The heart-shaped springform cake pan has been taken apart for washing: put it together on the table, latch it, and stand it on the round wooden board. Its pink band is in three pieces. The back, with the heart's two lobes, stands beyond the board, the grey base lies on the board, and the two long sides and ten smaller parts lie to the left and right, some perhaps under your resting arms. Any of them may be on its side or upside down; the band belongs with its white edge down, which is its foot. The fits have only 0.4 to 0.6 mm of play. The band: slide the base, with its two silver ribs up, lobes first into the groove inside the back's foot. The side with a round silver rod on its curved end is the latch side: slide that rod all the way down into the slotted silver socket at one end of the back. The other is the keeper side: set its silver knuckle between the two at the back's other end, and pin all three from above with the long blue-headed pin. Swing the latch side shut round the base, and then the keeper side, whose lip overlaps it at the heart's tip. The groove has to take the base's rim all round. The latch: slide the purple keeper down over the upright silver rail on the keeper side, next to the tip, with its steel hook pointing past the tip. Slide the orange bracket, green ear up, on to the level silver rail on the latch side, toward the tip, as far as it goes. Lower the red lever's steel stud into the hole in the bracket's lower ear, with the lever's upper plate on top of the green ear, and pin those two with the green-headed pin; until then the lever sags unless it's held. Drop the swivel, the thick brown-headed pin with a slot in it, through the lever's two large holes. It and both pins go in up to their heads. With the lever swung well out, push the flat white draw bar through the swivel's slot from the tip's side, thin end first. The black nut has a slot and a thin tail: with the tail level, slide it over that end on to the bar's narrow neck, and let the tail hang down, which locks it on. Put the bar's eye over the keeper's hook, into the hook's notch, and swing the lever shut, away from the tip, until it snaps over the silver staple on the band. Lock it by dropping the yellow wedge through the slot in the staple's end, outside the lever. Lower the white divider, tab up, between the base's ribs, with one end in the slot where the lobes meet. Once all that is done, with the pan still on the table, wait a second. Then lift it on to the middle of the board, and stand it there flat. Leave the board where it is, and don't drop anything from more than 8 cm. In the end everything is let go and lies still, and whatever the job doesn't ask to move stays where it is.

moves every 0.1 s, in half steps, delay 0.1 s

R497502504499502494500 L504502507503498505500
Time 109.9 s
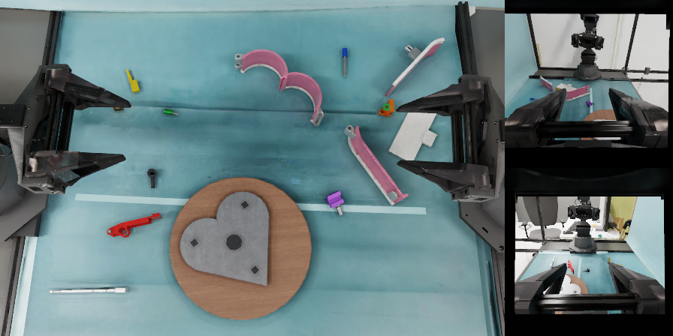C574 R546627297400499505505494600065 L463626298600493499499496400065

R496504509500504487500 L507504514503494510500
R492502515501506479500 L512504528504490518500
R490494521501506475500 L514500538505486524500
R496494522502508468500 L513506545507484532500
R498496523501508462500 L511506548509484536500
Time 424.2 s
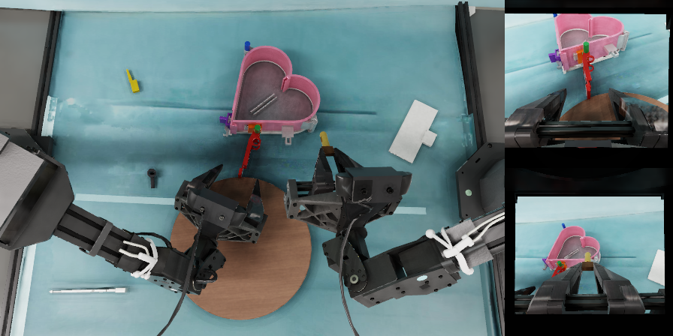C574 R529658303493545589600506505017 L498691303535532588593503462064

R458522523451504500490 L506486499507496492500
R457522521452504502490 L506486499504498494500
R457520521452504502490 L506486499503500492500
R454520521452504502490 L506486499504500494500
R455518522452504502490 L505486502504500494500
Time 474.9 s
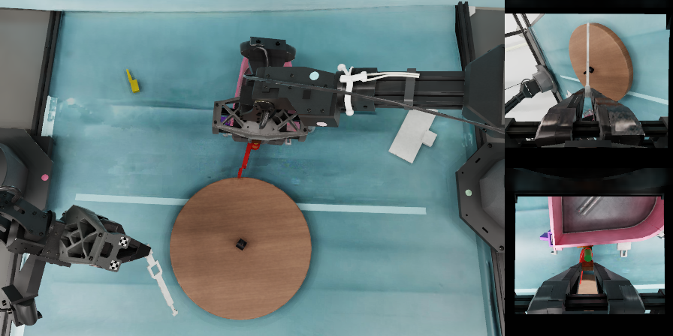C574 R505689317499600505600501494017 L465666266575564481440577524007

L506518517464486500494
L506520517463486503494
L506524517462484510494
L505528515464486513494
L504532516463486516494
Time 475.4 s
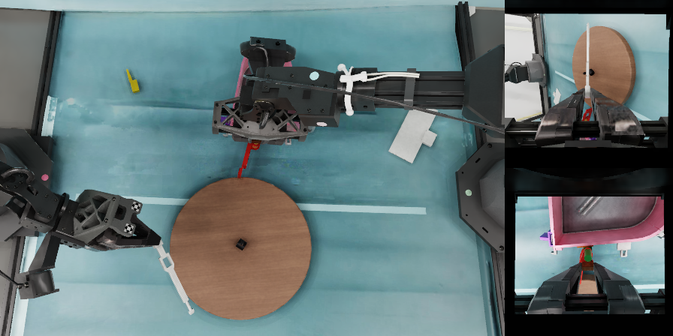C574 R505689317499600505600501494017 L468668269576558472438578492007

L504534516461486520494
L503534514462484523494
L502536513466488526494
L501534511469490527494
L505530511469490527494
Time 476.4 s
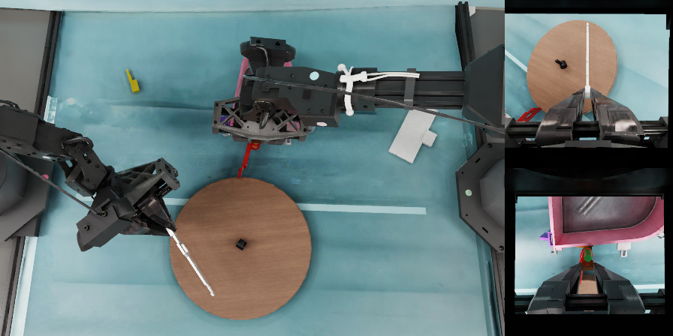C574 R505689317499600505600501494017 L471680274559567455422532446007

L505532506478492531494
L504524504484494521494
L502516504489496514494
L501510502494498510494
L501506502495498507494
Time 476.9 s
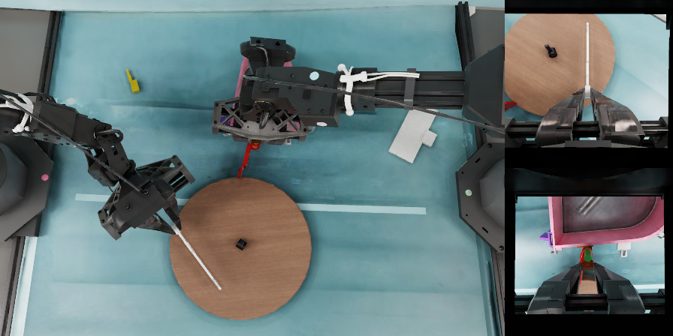C574 R505689317499600505600501494017 L472686275547571448421508439007

L501506502495500507494
L500508500495500507494
L499512503
L498512501
L500510500
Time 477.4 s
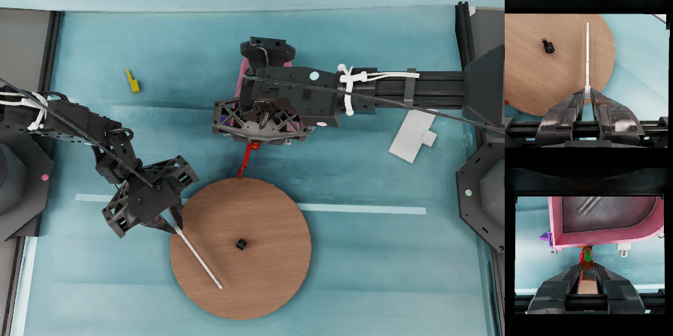C574 R505689317499600505600501494017 L473689276543572446421501438007

L499510498
L497514499
L497516499
L496512500
L493506499
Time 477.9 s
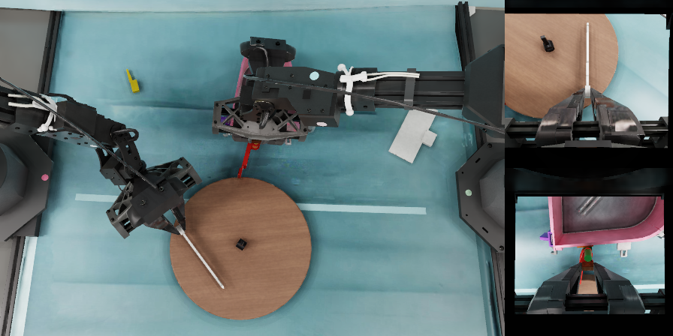C574 R505689317499600505600501494017 L474692276544572446421502438007

L493504499
L491502500
L490502498
L490502498
L493500499
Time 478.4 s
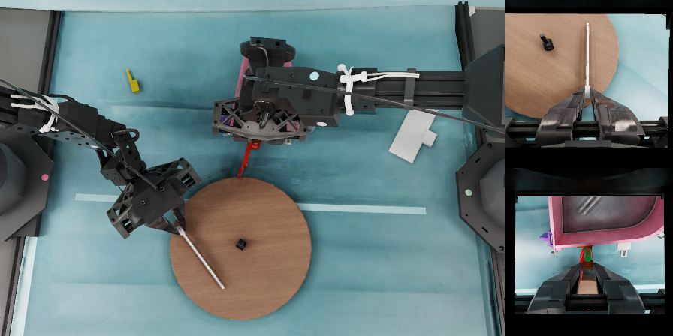C574 R505689317499600505600501494017 L473693276544572446422501438007

L497498499
hold
hold
hold
L499504498
L498508501
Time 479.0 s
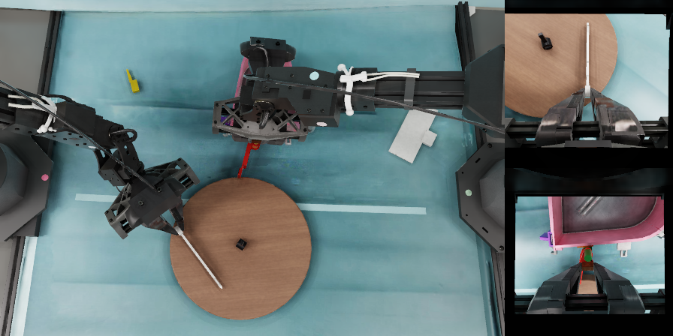C574 R505689317499600505600501494017 L473692276544572446422502438007

L500510500
L497514499
L500510500
L500506500
L499504498
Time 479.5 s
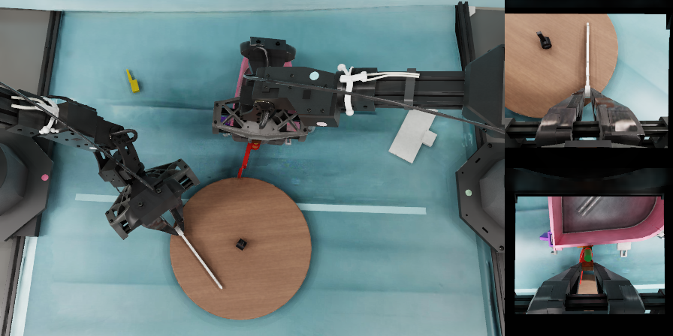C574 R505689317499600505600501494017 L473694276544572446422502438007

L500504500
L499504498
hold
hold
L499502498498500501514
L500502500500500500513
L500500500500502500510
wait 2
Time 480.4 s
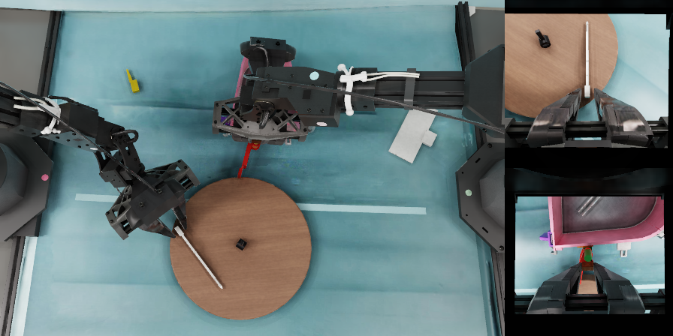C574 R505689317499600505600501494017 L472694276544572446421501438019

hold
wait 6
L502498499496500496500
L502498499489500492500
L499498503486498489500
L494500501484498490500
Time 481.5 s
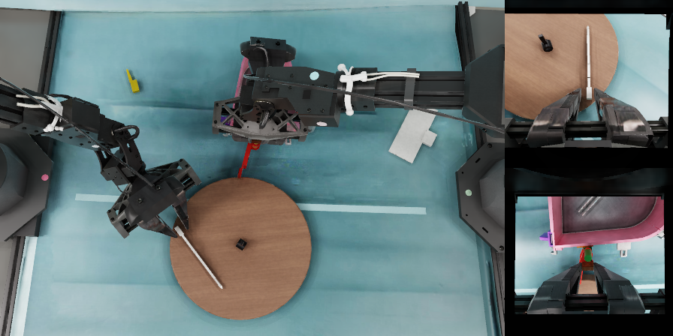C574 R505689317499600505600501494017 L474693276547567442421503439019

L490502498481498489500
L489504496481498489500
L492504497479498490500
L492504497479498490500
L492504497481498489500
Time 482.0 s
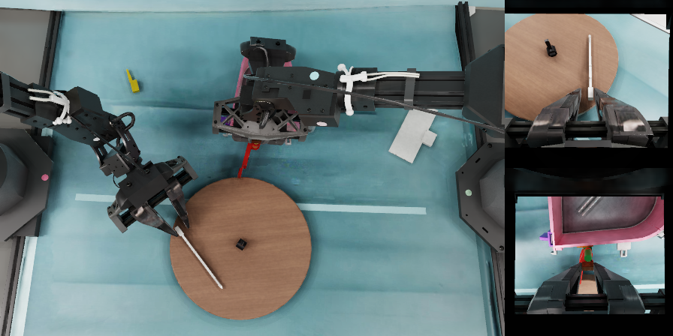C574 R505689317499600504600501494017 L474693276554553435422503438019

L489504496481500489500
L489504496481500489500
L489502496482500491500
L489502496482500491500
L488502495482500491500
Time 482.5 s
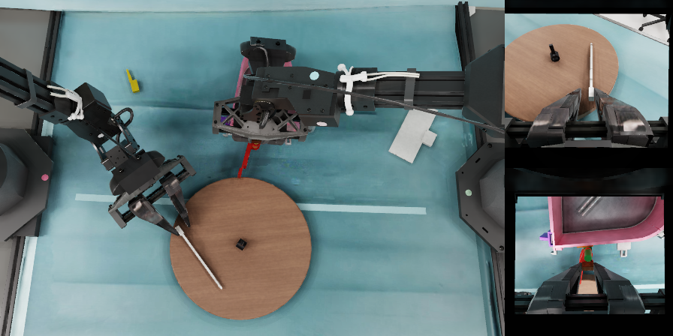C574 R505689317499600504600501494017 L474693276558540429422503438019

L489504496485500492500
L489504496486500494500
L489504496487500493500
L491504496487500493500
L491504496491500496500
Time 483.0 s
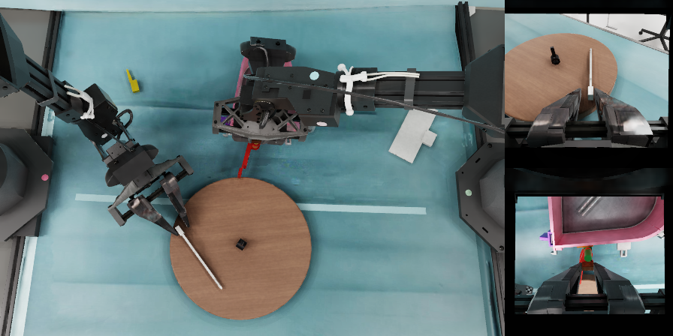C574 R505689317499600504600501494017 L474693276561528426422502437019

L492502497
L494500496
L494500496
L493500495
L493498495
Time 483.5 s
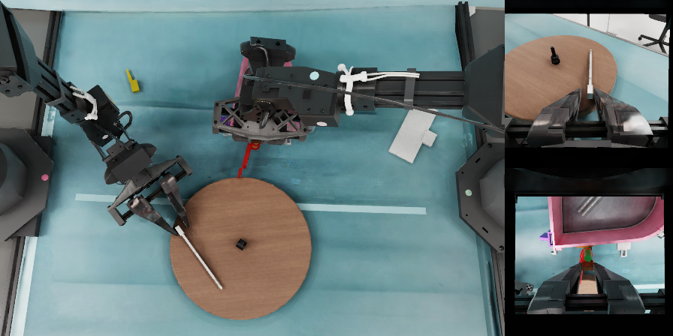C574 R505689317499600504600501494017 L474694276562525425423501437019

L493500495
L494500496
L494500496
L495500498
L496500497
hold
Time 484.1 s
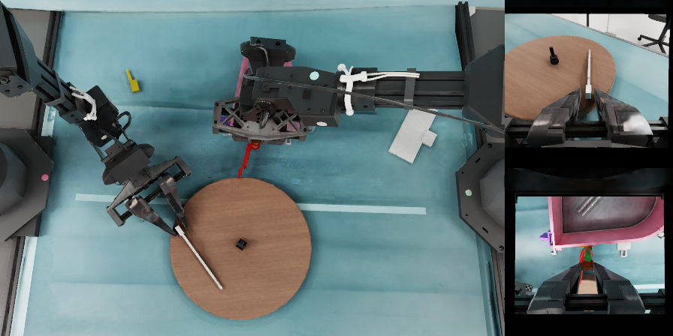C574 R505689317499600504600501494017 L473694276561525425422501437019

hold
L500498500500500500481
L500498500500500500481
L500500500500500500493
L503500501502500499494
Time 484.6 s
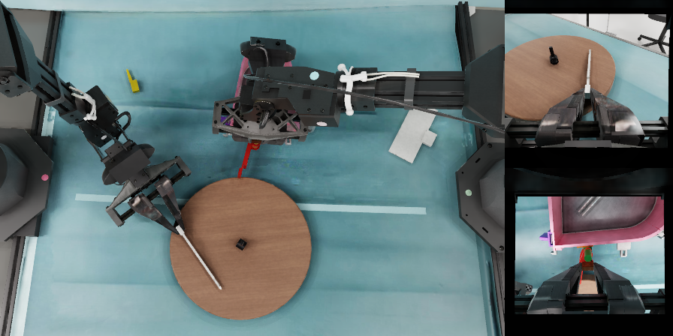C574 R505689317499600504600501494017 L473694276561525425422501437007

L500500500501500502494
hold
hold
hold
hold
L500486500
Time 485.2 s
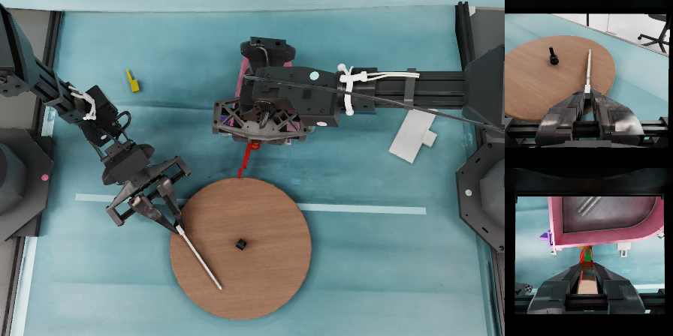C574 R505689317499600504600501494017 L473694276561525425422501437007

L500472500
L500460500
L500458500
L499474516501490497494
L496492531501482497494
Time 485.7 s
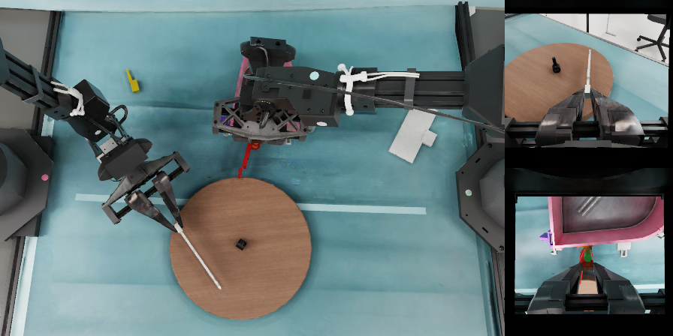C574 R505689317499600504600501494017 L473686276562525426423501436007

L494504555501468497494
L493506571500460496494
L490506579500454496494
L488508580500454496494
L487512580498454496494
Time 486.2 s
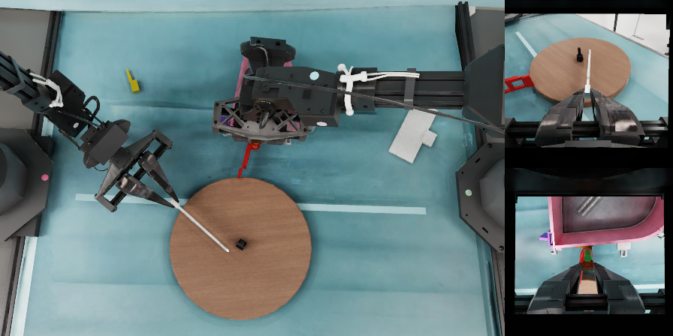C574 R505689317499600504600501494017 L471687288579524443441504419007

L485512581498454496494
L484512580499452498494
L484512580499452498494
L484514575499456498494
L485512568499460498494
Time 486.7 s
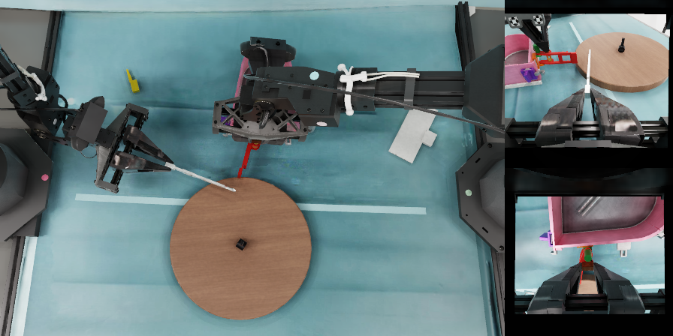C574 R505689317499600504600501494017 L468689306594521474473505404007

L488510548499470498494
L490508538499478498494
L490508534500480500494
L491508527500484500494
L493506517500490500494
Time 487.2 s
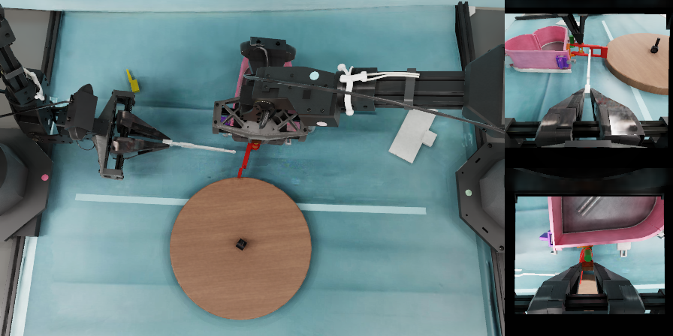C574 R505689317499600504600501494017 L467690316598520495494505400007

L491506513500492500494
L499508512500494500494
L506510508
L509510504
L513508503
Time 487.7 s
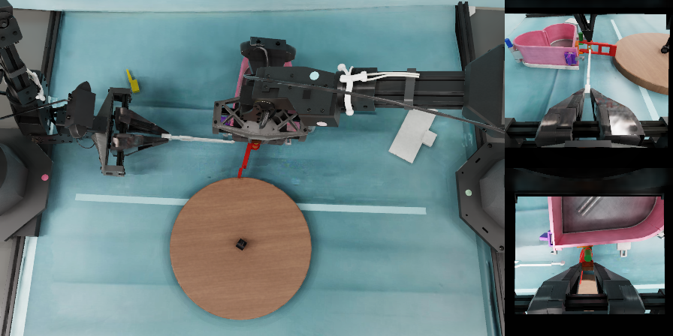C574 R505689317499600504600501494017 L466691319598520500499505400007

L516508501
L520510499
L516508501
L509506500
L504504500
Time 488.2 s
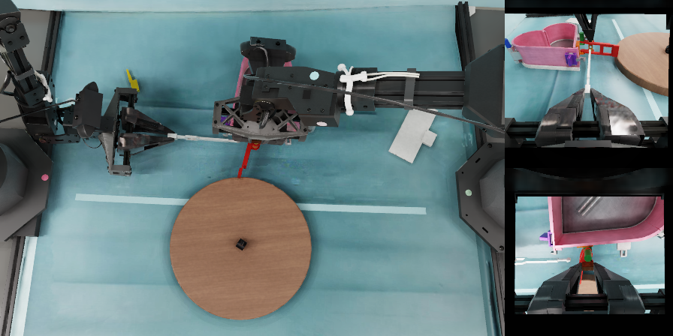C574 R505689317499600504600501494017 L469692319598520500499505400007

L504504498
L504504500
L504504500
L504502498
hold
hold
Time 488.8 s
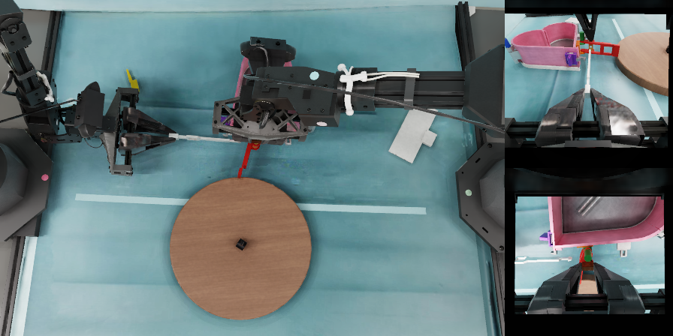C574 R505689317499600504600501494017 L469692319598520499498505400007

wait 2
L504502498
L510504497
L513502500
L515502499
L514502502
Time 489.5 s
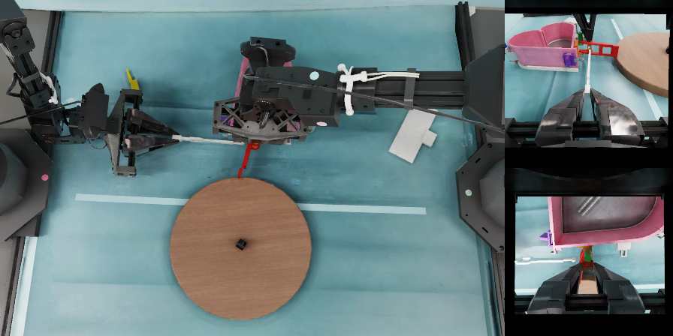C574 R505689317499600504600501494017 L471693319598520499498505400007

L514502502
L510502502
L505502502
hold
hold
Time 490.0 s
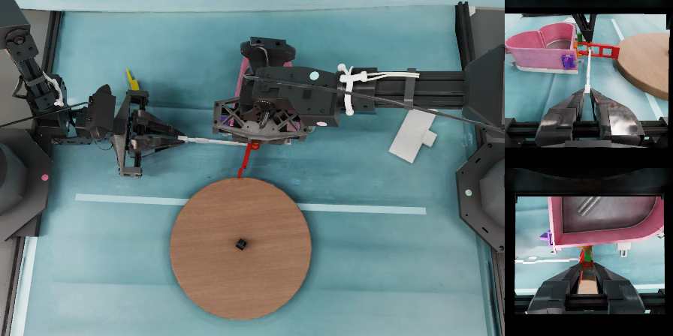C574 R505689317499600504600501494017 L473693319598520499498505400007

hold
L503498501498498501494
L504500500
L504498500
L503496501
L504496503
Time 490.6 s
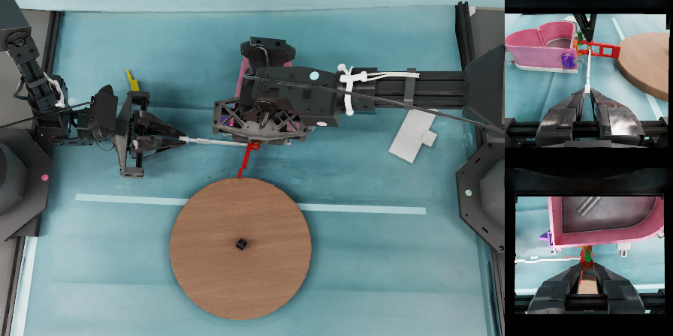C574 R505689317499600504600501494017 L474694319598521499498504400007

L507496501
L507496501
L509496500
L507496501
L509496500
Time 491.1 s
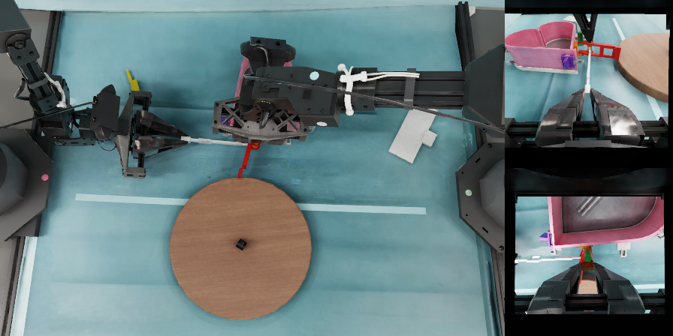C574 R505689317499600504600501494017 L474694319598521499498504400007

L509496500
L507496501
L507496501
L507496501
L507496501
L507496501
L506496499
L506494499
L507496501
L506496499
L506496499
R496500502 L505496502
L504496500
L504496500
L504496500
L504496500
L500496500
R496500500 L497498499
L494498501
R496500502 L489498501
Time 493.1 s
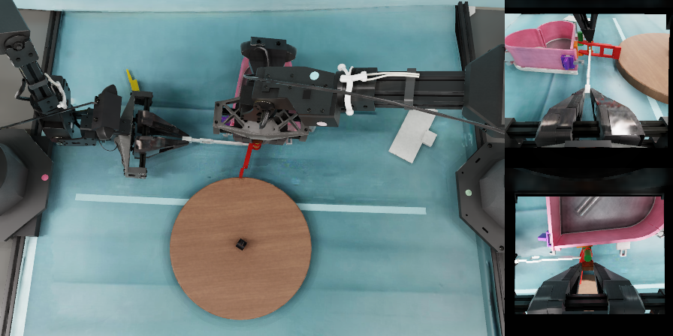C574 R506689317500600504600500494017 L475694318598521499499504400007

L490498503
L490502503
L490504507
L487506506500496500493
L488504508
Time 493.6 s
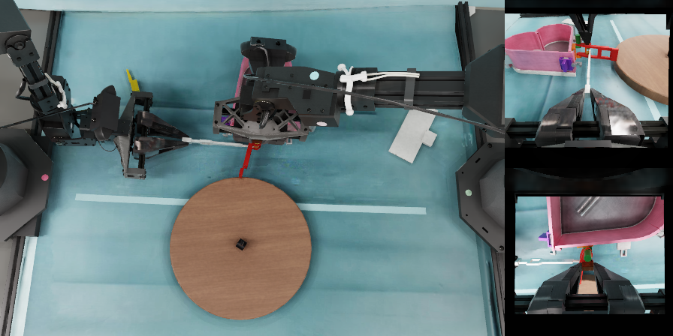C574 R505689317500600505600501494017 L475693318598519498497504400007

L490504507
L494502505
L496502504
L497502504
L496502502
L496502504
L496502504
L495502503
L496502502
hold
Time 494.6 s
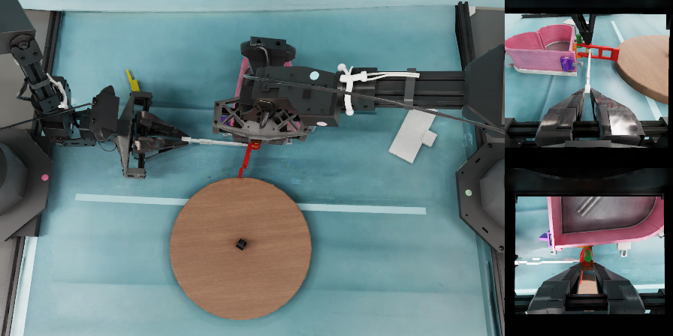C574 R505689317499600505600501494017 L475694318598519499498504400007

hold
hold
hold
hold
hold
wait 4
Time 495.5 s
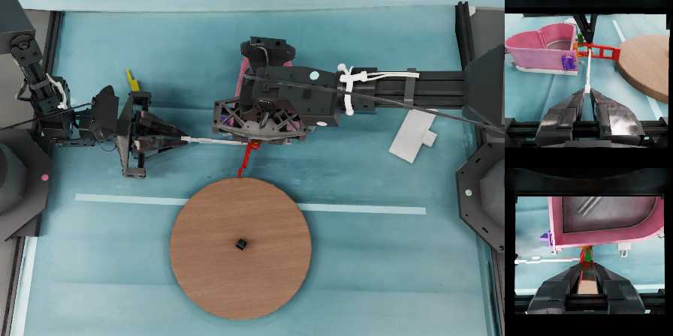C574 R505689317499600505600501494017 L474694319598519500499504400008

hold
L501498502
hold
L499498503501500502494
L501496502
hold
L503498501
L504498500
L508500498
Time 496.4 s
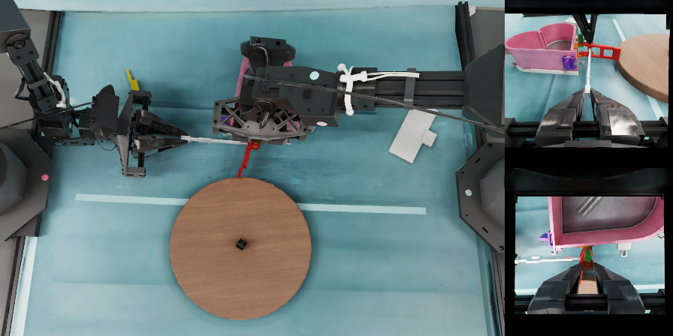C574 R505689317499600505600501494017 L474694319598520500499505400008

L511498499
L508498498
L507498496
L507498496
L507496496
L508498498
L507498496
L507498496
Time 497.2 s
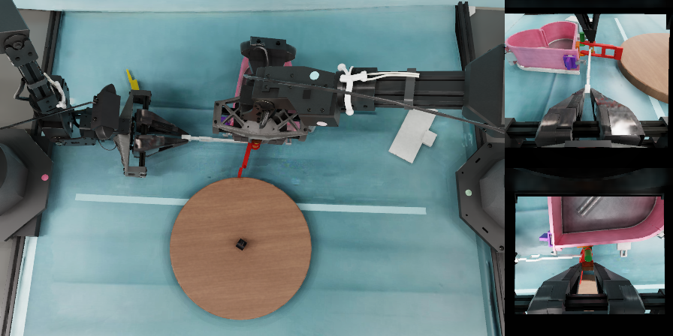C574 R505689317499600505600501494017 L475694319598521501500504400008

L504498496
L502498495
L502498495
L502498495
L502498495
L502498495
L500500496
hold
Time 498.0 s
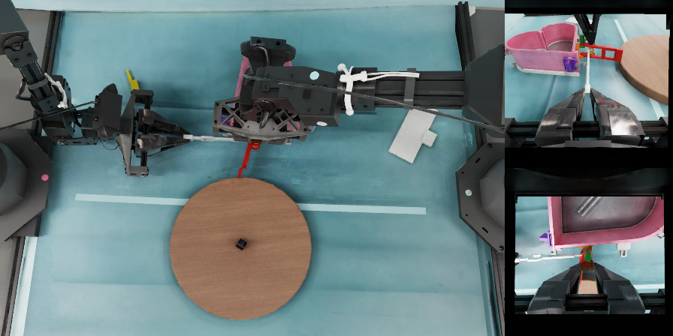C574 R505689317499600504600501494017 L476693319598520500499505400007

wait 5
L494500501
L489500501
L485500501
L481502503
L482504504
L488506508
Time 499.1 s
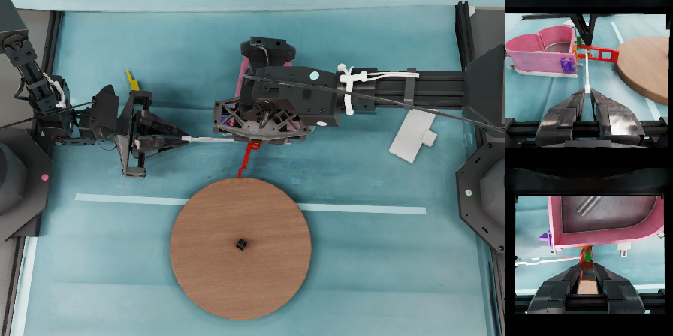C574 R505689317499600504600501494017 L475692318598519498497505400007

L491506509
L491508509499498503494
L490508512498498501494
L491508513498498501494
L495506516
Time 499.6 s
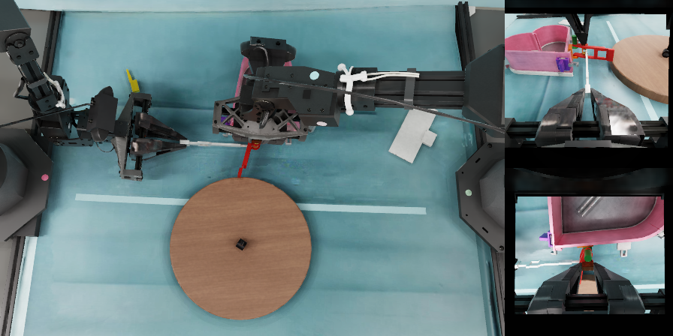C574 R505689317499600504600501494017 L474693317598519496495504400007

L496506511499500498494
L499504507
L498502510
L504500509
L506500508
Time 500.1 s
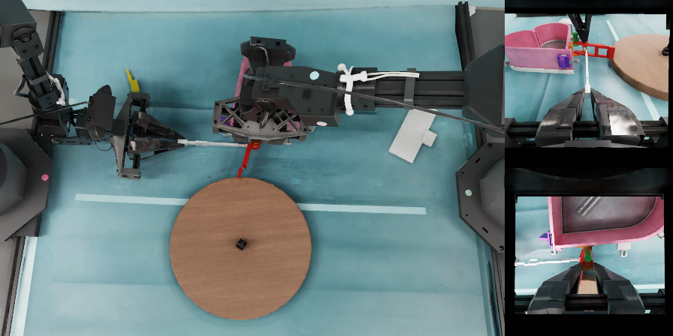C574 R505689317499600504600501494017 L473694317598518495495503400007

L505500506
L504500504
L504500504
hold
hold
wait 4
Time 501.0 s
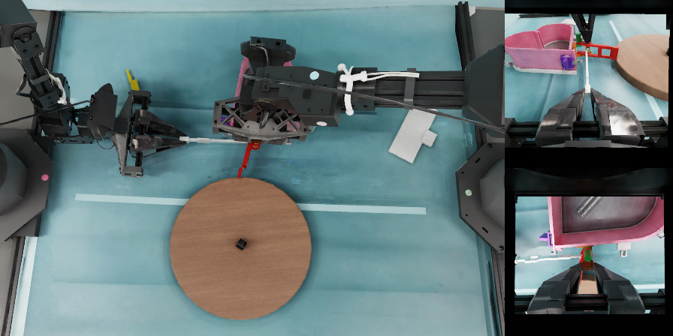C574 R505689317499600504600501494017 L474694319598518496496503400007

L500500500497502499494
hold
L499502503497504499494
L497502504497504499494
L497502508
L498502505
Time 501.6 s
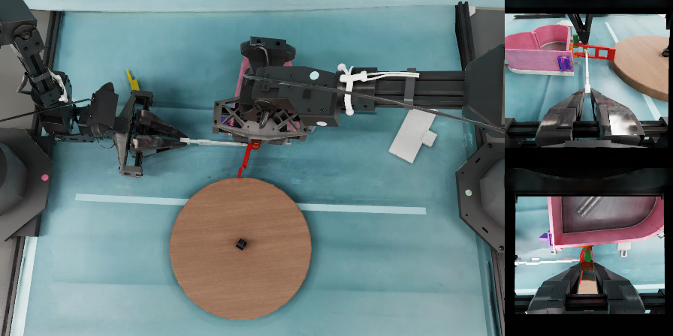C574 R505689317499600504600501494017 L474694318598517493493502400007

L497502504
hold
L500500504
hold
hold
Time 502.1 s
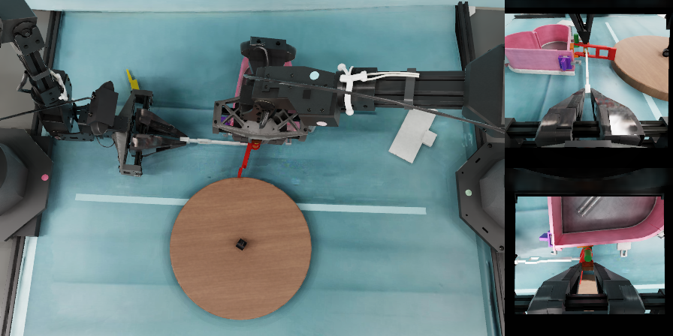C574 R505689317499600504600501494017 L474694318598517493493501400007

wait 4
L500498500
L503496501
L504496500
L506496499
L509496500
L510496497
L511494495
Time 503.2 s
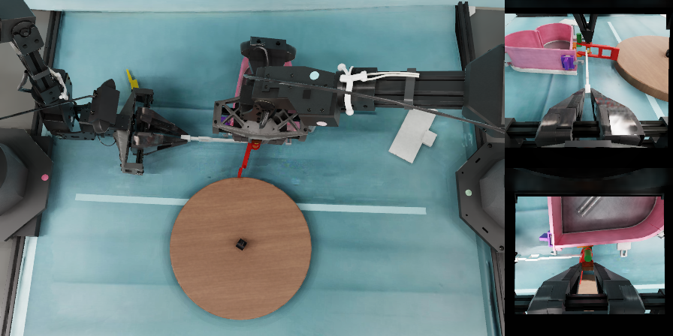C574 R505689317499600504600501494017 L475694319598518494494501400007

L510494493
L508496494
L506496495
L505496493
L503496492
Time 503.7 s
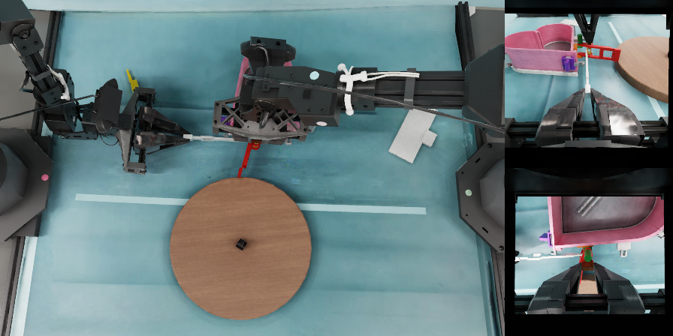C574 R505689317499600504600501494017 L475694320598518494494501400007

L503496492
L504496494
L504498494
L502498495
L501500493
L501500493
L501500493
L500500496
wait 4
L495500498
L489500501
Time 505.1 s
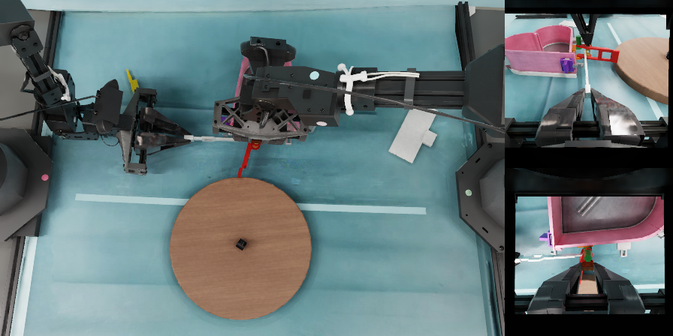C574 R505689317499600504600501494017 L476693319598517493493501400008

L485500501
L480502505
L484504508
L486504507
L488508508502498504493
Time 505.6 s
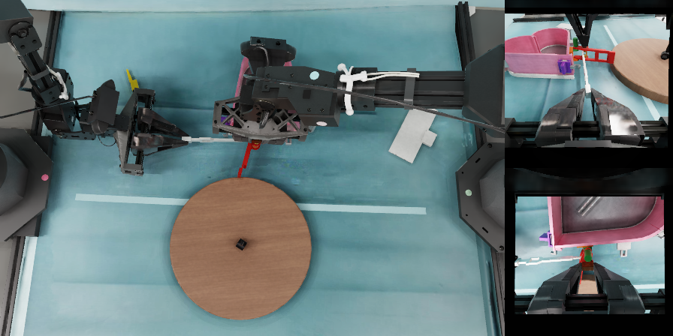C574 R505689317499600504600501494017 L475693318598516491491502400008

L488508508
L488508508499498503493
L488510508499498503493
L492508511
L492506515
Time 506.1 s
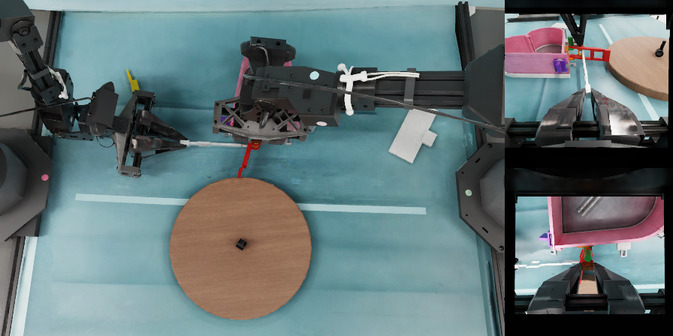C574 R505689317499600504600501494017 L474693316598516488488502401008

L496504515499494503493
L501502515499494503493
L500502513
L502500513
L501498511
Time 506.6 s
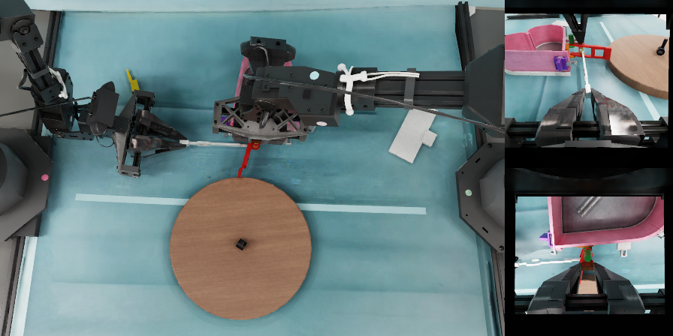C574 R505689317499600504600501494017 L474694317598517489488502401008

L501498511
L501498511
L501500511
L500498509
L499498507
L501500506
hold
